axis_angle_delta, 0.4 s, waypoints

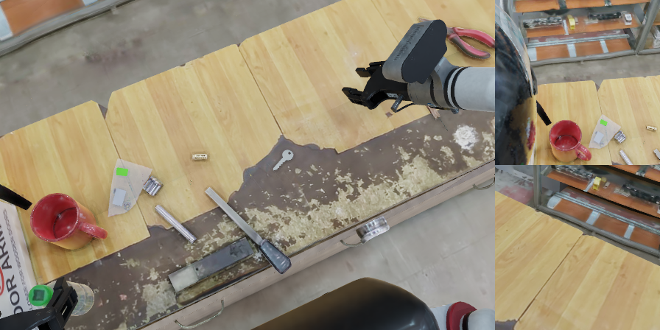R 406 -297 135, 60 27 -76, 49 -87 8, 37. L 239 233 413, 56 -8 -82, -13 -99 1, 63. Camera 135 44 911, 27 -13 -95, -43 -90 0

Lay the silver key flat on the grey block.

right position: -1.4 5.0 -2.8; rotation: -0.51 0.44 0.74 25.9; gripper: 3.6
